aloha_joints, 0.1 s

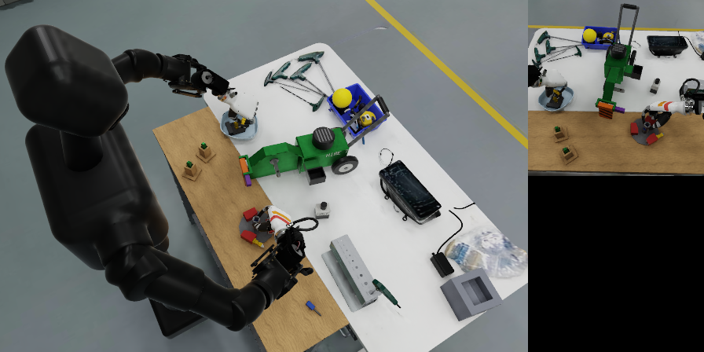R joints 38 -20 26 54 -99 17 30, 333 -84 56, -58 65 -49, 79 60 -14, 24, tips -40 128 184, -44 174 203, -47 126 145, -65 132 133, -87 137 128. L joints -59 23 17 -34 104 10 -20, 482 291 38, -14 -3 -99, 77 -64 -9, 12, tips 36 113 196, 39 162 207, 41 119 149, 61 124 139, 84 127 136. Camera 92 -569 1270, 24 44 -86, 87 -49 0
[-1.026, 0.405, 0.296, -0.588, 1.807, 0.177, -0.356, 0.12, 0.036, 0.113, 0.196, 0.039, 0.162, 0.207, 0.041, 0.119, 0.149, 0.061, 0.124, 0.139, 0.084, 0.127, 0.136, 0.656, -0.346, 0.446, 0.937, -1.731, 0.303, 0.529, 0.25, -0.040, 0.128, 0.184, -0.044, 0.174, 0.203, -0.047, 0.126, 0.145, -0.065, 0.132, 0.133, -0.087, 0.137, 0.128]

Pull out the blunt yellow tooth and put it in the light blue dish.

[-1.025, 0.404, 0.296, -0.595, 1.807, 0.176, -0.349, 0.34, 0.036, 0.108, 0.196, 0.039, 0.169, 0.208, 0.041, 0.119, 0.149, 0.061, 0.124, 0.139, 0.084, 0.127, 0.136, 0.656, -0.346, 0.445, 0.937, -1.730, 0.302, 0.529, 0.00, -0.040, 0.128, 0.184, -0.044, 0.174, 0.203, -0.047, 0.126, 0.145, -0.065, 0.132, 0.133, -0.087, 0.137, 0.128]
